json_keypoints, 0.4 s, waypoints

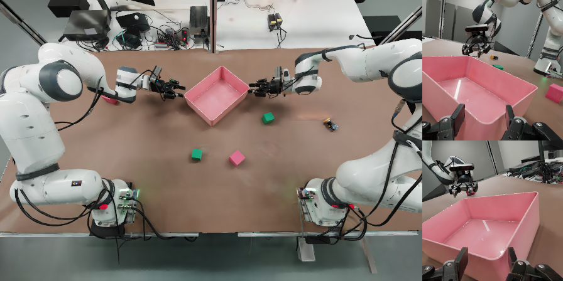R 581 -202 109, 16 94 -29, 94 -24 -25, 54. L 548 188 123, -17 -97 -17, -97 13 23, 56. Camera -52 21 935, 35 1 -94, 0 -100 -1
{"right": {"points": [561.1, -315.2, 143.9, 546.2, -193.1, 118.4, 615.5, -211.0, 99.6]}, "left": {"points": [567.8, 304.2, 142.7, 510.9, 192.5, 131.3, 584.2, 182.8, 114.0]}}

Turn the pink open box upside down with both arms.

{"right": {"points": [600.6, -329.1, 92.5, 554.3, -214.1, 56.6, 649.4, -215.3, 56.1]}, "left": {"points": [539.1, 310.5, 87.8, 490.0, 197.4, 49.4, 585.4, 195.9, 50.6]}}
